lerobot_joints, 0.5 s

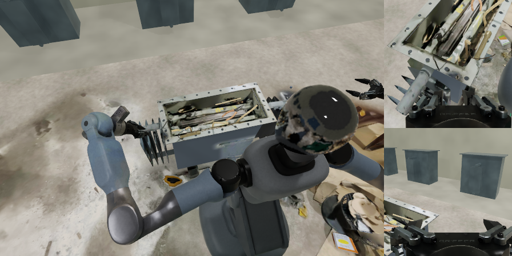R joints -116 38 120 89 50 -28 -81, 301 -569 915, 83 48 -29, 50 -86 2, 103. L joints 161 -13 -144 -92 -35 20 87, 360 475 798, 29 -46 -84, -88 -47 -4, 35. Camera -167 377 1638, 50 -13 -86, -25 -97 0
{"right_j1.pos": -115.8, "right_j2.pos": 37.9, "right_j3.pos": 119.5, "right_j4.pos": 89.5, "right_j5.pos": 50.3, "right_j6.pos": -27.5, "right_j7.pos": -80.6, "right_grip.pos": 100, "left_j1.pos": 161.5, "left_j2.pos": -12.8, "left_j3.pos": -143.7, "left_j4.pos": -92.0, "left_j5.pos": -34.7, "left_j6.pos": 20.1, "left_j7.pos": 86.8, "left_grip.pos": 34}

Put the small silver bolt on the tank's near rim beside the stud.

{"right_j1.pos": -115.8, "right_j2.pos": 37.9, "right_j3.pos": 119.5, "right_j4.pos": 89.5, "right_j5.pos": 50.3, "right_j6.pos": -27.5, "right_j7.pos": -80.6, "right_grip.pos": 100, "left_j1.pos": 171.5, "left_j2.pos": -1.4, "left_j3.pos": -148.1, "left_j4.pos": -93.9, "left_j5.pos": -26.0, "left_j6.pos": 18.4, "left_j7.pos": 86.3, "left_grip.pos": 24}
